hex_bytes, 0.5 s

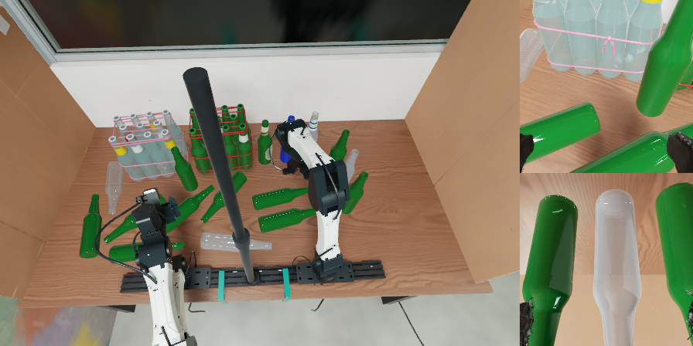R 216 817 560, 65 76 3, -5 0 100, 92. L -359 796 400, -31 43 85, 94 1 34, 90. Camera 1008, -1 84 55, 100 1 0

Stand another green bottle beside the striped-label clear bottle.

ABB74A7227BDC466F8000800800800800800800038
